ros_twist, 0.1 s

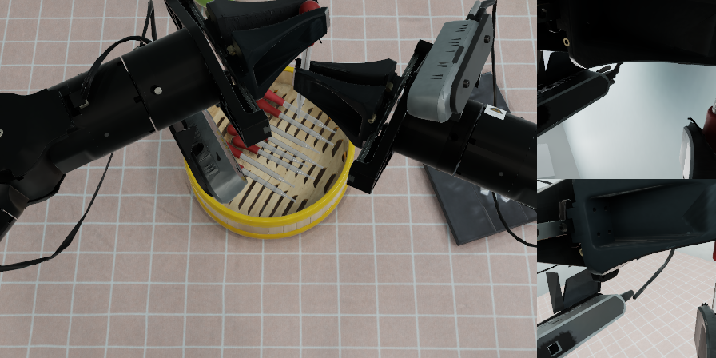R 248 -25 381, 47 88 -6, 85 -47 -24, 5. L 264 -17 437, 42 -91 1, 89 41 -22, 10. Camera -14 6 865, 35 1 -94, -3 -100 -2

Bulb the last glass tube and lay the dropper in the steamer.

right_twist: {linear: {x: -0.003, y: 0.000, z: 0.003}, angular: {x: 0.00, y: 0.00, z: 0.00}}
right_gripper: {position: 0.000}
left_twist: {linear: {x: 0.000, y: 0.000, z: 0.000}, angular: {x: -0.02, y: -0.03, z: 0.01}}
left_gripper: {position: 0.000}
